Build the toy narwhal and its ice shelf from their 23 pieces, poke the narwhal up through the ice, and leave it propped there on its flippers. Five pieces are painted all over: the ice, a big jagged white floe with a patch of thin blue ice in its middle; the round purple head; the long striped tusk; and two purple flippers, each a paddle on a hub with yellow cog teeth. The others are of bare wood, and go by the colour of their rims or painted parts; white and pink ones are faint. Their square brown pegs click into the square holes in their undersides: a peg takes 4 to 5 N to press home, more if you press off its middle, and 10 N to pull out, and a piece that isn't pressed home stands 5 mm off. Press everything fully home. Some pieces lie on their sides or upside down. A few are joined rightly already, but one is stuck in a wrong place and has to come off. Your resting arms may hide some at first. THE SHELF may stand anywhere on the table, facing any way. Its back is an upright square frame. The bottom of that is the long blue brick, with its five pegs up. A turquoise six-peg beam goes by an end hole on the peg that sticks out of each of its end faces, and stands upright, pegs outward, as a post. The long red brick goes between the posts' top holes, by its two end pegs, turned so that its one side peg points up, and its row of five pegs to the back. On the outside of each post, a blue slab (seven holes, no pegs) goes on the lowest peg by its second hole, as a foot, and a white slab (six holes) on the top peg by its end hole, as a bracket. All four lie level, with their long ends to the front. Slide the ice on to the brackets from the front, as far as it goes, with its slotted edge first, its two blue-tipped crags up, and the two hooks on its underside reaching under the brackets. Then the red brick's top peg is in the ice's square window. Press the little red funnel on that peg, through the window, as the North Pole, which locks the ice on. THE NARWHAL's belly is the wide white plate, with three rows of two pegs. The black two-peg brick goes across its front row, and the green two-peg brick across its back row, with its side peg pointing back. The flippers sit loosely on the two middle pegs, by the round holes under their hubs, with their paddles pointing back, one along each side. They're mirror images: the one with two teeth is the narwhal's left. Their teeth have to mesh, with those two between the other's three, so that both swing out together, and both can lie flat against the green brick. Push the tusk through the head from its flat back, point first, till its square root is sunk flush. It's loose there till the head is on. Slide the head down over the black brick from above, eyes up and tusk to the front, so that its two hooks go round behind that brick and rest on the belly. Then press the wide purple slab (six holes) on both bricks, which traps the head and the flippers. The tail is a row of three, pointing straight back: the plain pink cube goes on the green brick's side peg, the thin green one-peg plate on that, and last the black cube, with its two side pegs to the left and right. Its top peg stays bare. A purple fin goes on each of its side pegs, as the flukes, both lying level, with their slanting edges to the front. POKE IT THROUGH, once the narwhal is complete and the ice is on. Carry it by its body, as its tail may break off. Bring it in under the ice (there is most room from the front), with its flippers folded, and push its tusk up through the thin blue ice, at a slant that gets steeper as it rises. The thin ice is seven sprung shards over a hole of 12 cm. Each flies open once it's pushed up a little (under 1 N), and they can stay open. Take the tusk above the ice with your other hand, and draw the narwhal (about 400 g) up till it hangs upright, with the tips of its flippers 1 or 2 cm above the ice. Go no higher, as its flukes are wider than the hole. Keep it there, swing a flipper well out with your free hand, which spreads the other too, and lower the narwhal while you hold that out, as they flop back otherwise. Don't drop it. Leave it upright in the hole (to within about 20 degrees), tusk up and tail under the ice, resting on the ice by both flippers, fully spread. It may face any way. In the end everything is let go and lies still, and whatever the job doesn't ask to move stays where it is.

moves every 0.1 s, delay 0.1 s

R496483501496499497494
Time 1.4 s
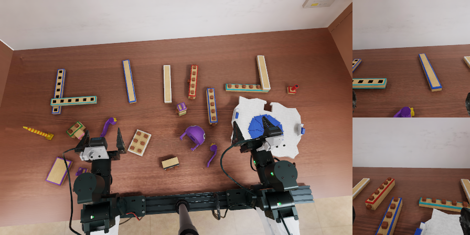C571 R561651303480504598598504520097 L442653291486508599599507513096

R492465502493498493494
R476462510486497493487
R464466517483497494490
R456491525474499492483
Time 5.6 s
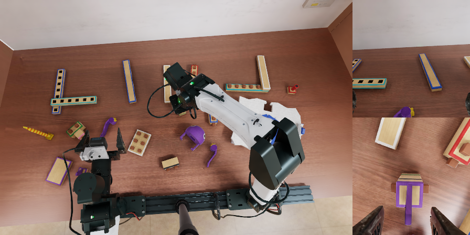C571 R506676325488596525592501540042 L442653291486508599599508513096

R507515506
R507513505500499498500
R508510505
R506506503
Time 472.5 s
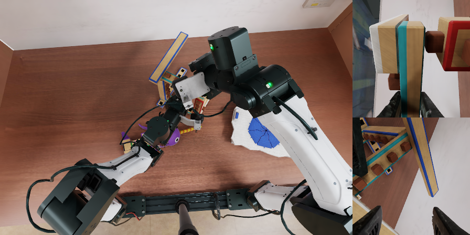C571 R513620328457571556458429557046 L511646324548498588500600502015

hold
hold
L501499499501501500490
L502499499
L502499499
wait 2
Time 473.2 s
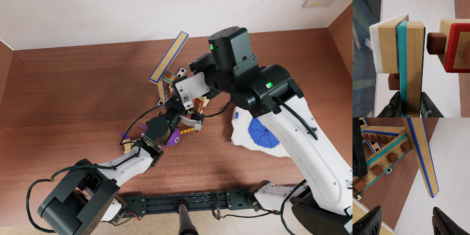C571 R513620328457571556458429557046 L511646324548497588500600503015

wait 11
L496500503
L493501505
L491501506500499500490
L491501505
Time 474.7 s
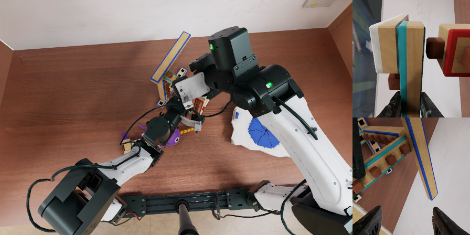C571 R513620328457571556458429557046 L511646324550497587500600503015

L495501503
L500501500500500500490
L501501499
L501501499
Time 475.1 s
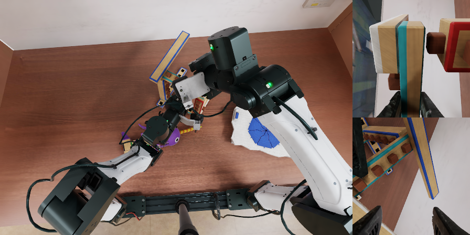C571 R513620328457571556458429557046 L511646325549497587500600503015

L501501498499500501490
L501501498
hold
L499498500
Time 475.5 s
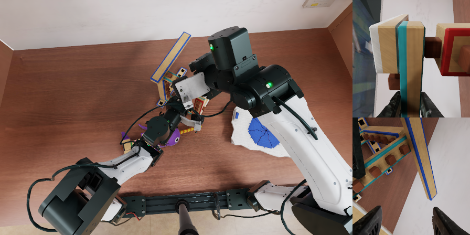C571 R513620328457571556458429557046 L511646324550498586500600503015

L498499500
L498498500
L498498500
L498498500
L498498500
L498498500
L498498500
L498497500
L498497500
L498497500
L499499500
L500500499500500500490
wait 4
L497500501500498500490
L494500503500496500490
L493500504500495500490
L496500502500497500490
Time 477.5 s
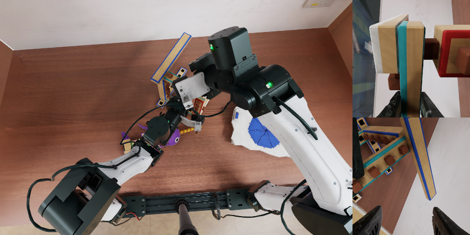C571 R513620328457571556458429557046 L511646324550498587499600502015

L500500500500500500490
hold
L502500499
hold
hold
hold
hold
hold
L500499500
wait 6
L500501500
L501502500
L500503501
L500504501499500501490
L501505500
L500505500
L500505501
L500505500
L500505500
L500505500
L500505500
L500505500
L500505500
L500505500
L500505500
L500505500
L500504500
L501505500
L501504501
L502486502502500498490
L503467504506500496490
L498464507505499494490
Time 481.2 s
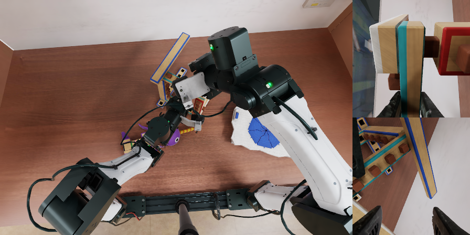C571 R513620328457571556458429557046 L511646324549499587499600502015

L492461510504498492490
L491460509504499491490
L493457508505500491490
L497467504504501493490
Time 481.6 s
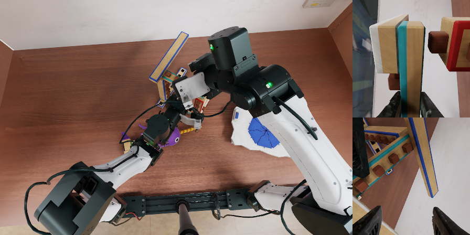C571 R513620328457571556458429557046 L510644325548500588500600500015

L500476501504502495490
L501483500503501496490
L501487500503501497490
L501489500502501498490
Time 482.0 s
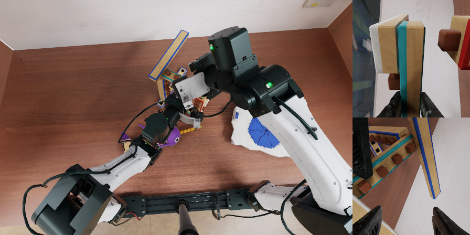C571 R513620328457571556458429557046 L510643325549499587500600501015

L500492500
L500494499
L501497498501501499490
L503499498501502500490
L503498498
L503497499
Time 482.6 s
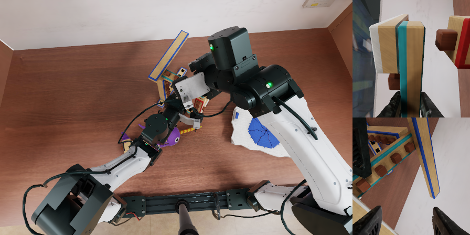C571 R513620328457571556458429557046 L510644325549500587500600501015

L503496499
L502495500
L502495500
L502495500
L502494500
L502495500
L502495500
L501495500
L501495500
L501495500
L501495500
L501498500
L501501500
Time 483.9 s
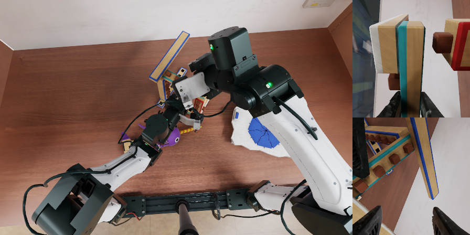C571 R513620328457571556458429557046 L510644324550499587500600501015

L501505500
L501507500
L500504500
hold
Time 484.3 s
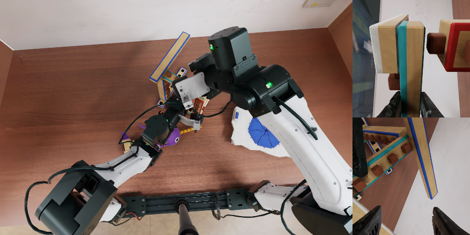C571 R513620328457571556458429557046 L511646324550499587500600501015

hold
hold
L501499500
L501501500
hold
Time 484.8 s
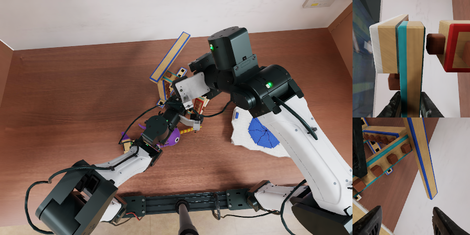C571 R513620328457571556458429557046 L511645324550498586500600502015

hold
hold
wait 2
L501502500
L501504501499500501490
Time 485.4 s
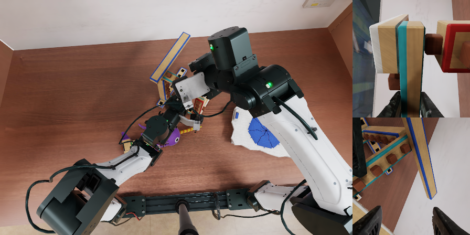C571 R513620328457571556458429557046 L511646324550498586500600502015

L501504500
L500503500
L500503500
L500504500
L500504500
L500503500
L500503500
L500503500
L500503500
L500503500
L500503500
L500503500
L500503500
L500503500
L500503500
L500503500
L500503500
L497518498495499502490
L494533497490498503490
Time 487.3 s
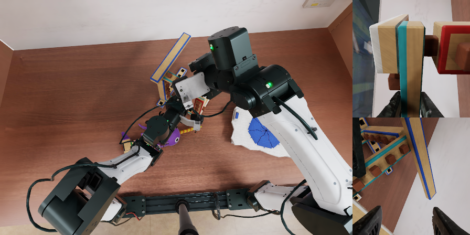C571 R513620328457571556458429557046 L511647324551498586499600502015

L492547495486497503490
L492545496486496503490
L490559494481496505490
L489572492477496506490
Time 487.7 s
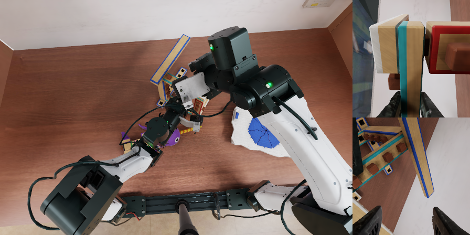C571 R513620328457571556458429557046 L511648324550499587500600501015

L488572492477496507490
L488566493479496507490
L486563493481495508490
L488562493481496506490
L489562494482496504490
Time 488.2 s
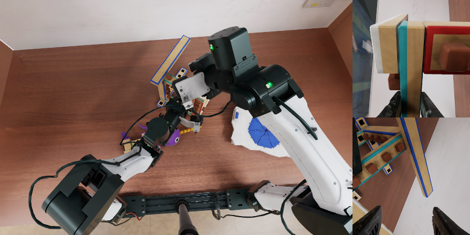C571 R513620328457571556458429557046 L511649324550499587501600501015

L489561493480496504490
L490561491477496504490
L488560491476496506490
L487560491476496508490
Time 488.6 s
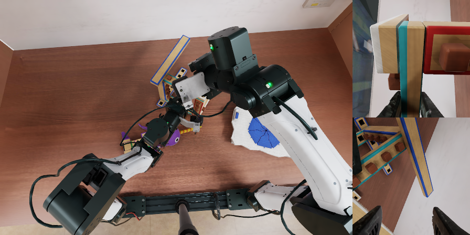C571 R513620328457571556458429557046 L511649324550499587501600501015

L488563492477496507490
L488565493480496505490
L492544495487497503490
L495521497494499501490
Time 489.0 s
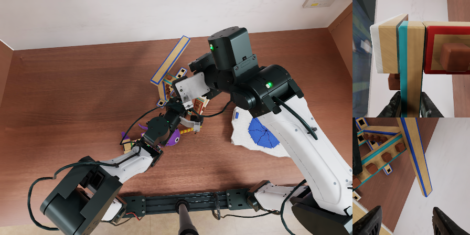C571 R513620328457571556458429557046 L511649324550499587501600500015

L499505499498500501490
L502488501503501499490
L501491501
L501492501
L501493501
L501492501
L501493501
L501492501
L501492501
L501492501
L501493501
L501492501
L501493501
L501493501
L501493501
L501492501501500500531
L501492501501500500531
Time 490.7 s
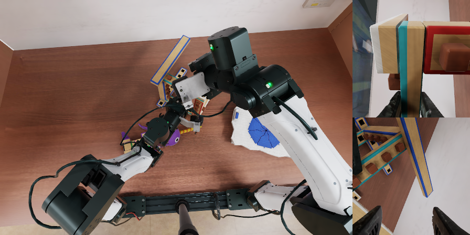C571 R513620328457571556458429557046 L511650324550500587500600500022

L501491501502500499523
L500488501503500498500
L500488501503500498500
L501489501
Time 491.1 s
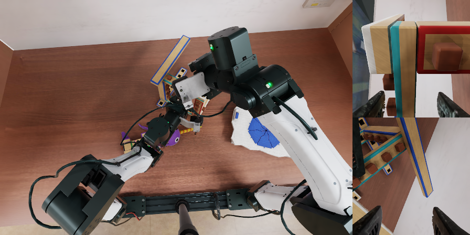C571 R513620328457571556458429557046 L511650324550501587499600500045

L485485483503498498500
L470482464503496498500
L463481464498493494500
L465483477493490490500
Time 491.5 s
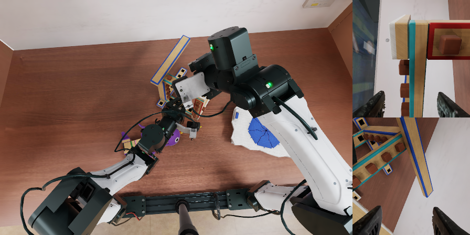C571 R513620328457571556458429557046 L505646315550499587500600501045

L456469496490485485500
L445452505489480480500
L438439508488479477500
L437431510487479474500
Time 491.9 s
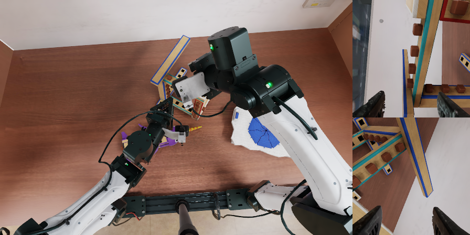C571 R513620328457571556458429557046 L492638312537510593510598485045

L437437510485479474500
L439442511485479474500
R497495492502498494500 L442450517483479475500
R494490484505496488500 L445458522481480476500
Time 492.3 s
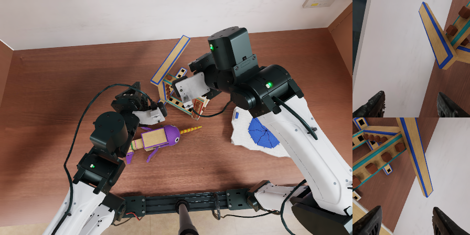C571 R513620327458572555457431558046 L471622315515527595533589470045

R494509478504496477505 L453461525483482478500
R498531477503496470505 L459464524485484479500
R505548479503498462506 L469470523488487482500
R510555482504499458500 L475469521493488484500
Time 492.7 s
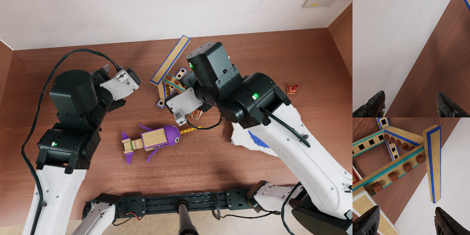C571 R510628317473581552437444554052 L455613323502547588555573460045

R514555487506500457505 L489478518496491489500
R518553491507502458500 L497488515497492492500
R520547496508501461500 L503502510497497496500
R520542500508500463500 L504512506497501498500
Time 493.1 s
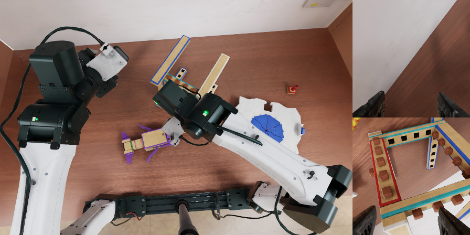C571 R512647311508584554418475551056 L454609328501551586563566460045

R520531505507498468500 L502510503
R520524509506497471500 L501508501
R516507516506498480500 L500507501
R512494521506500487500 L500507501
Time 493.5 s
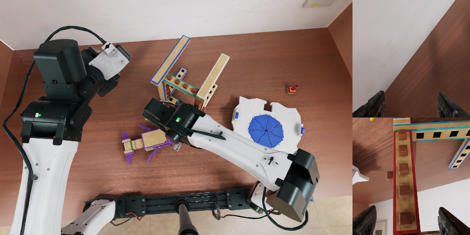C571 R517656313529576558413495550056 L454610329502551586563566459045

R508495513505500492500 L500507501
R504501506504500495500 L500507501
R502503502502499496500 L500507501
R501505500502499496500 L499506501
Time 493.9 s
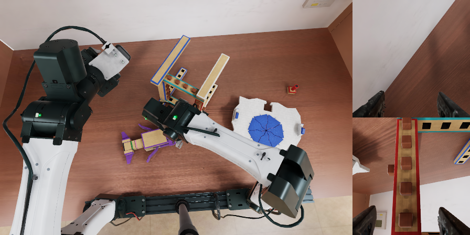C571 R518656315533573560413498550056 L454610329502552586563566459045

R502504501501499497500 L499505501
R502504501501499497500 L499504501
R502503501501499497500 L499503501
R502502501501500497500 L499503501
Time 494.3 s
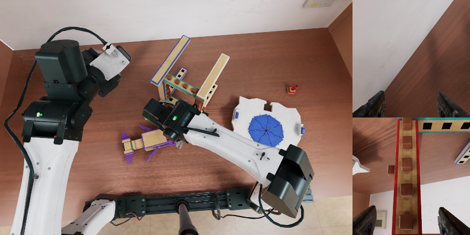C571 R518656315533573560413498550056 L454610329502552585563565458045

R502502501501499497500 L499502501
R502502501501499497500 L498503501
R502502501501499497500 L499502501
R502502501501500497500 L499502500
R502502501501500497500 L498502500
R502502501501499497500 L499502501
R502502501501499497500 L499502501
R502502501501499497500 L499502500
R502502501501499497500 L498502500
R509508510500499499500 L498502500
R515514517499498500500 L498502500
R518512514498498499500 L499502500
R517511511497497497500
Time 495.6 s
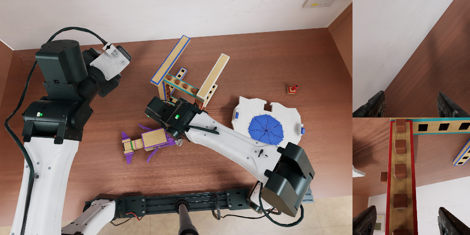C571 R520661319532573560414496550056 L454611329502552585563565458045

R510509508498497497500 L500501500
R509510508498497497500
R509510507498498497500
R509511506497498496500 L500500500
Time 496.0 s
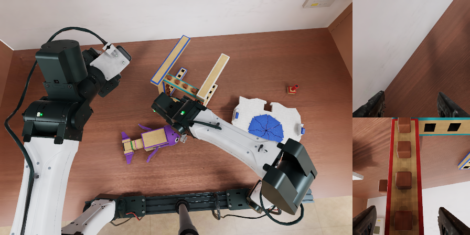C571 R521664322531574560413497549056 L454611329502552585563565458045

R508511505497498496500
R507512504497498496500
R506512503497498496500
R504508501499499496500
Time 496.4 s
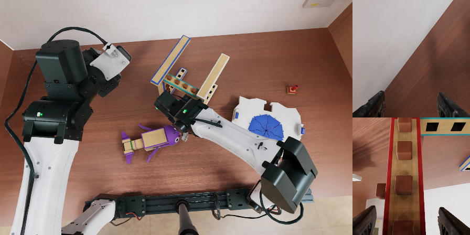C571 R522666323531574560413498549056 L454611329502552585563565458045

R502504500501500496500
R502503500502500496500
R501502500503500497500 L500498500
R502502500502500497500 L500497500
